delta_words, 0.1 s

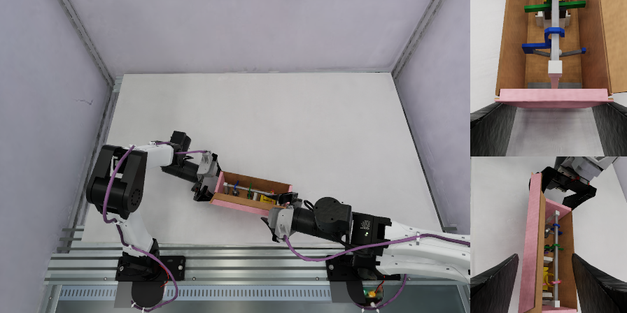R 52 769 285, -89 27 36, 18 -52 83, 58. L -80 910 408, 90 39 -21, -23 0 -97, 78. Camera 946, -3 87 50, 100 4 0

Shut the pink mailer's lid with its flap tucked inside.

R right 2 down 1 away 1 cw 1 open 1 L right 0 close 10
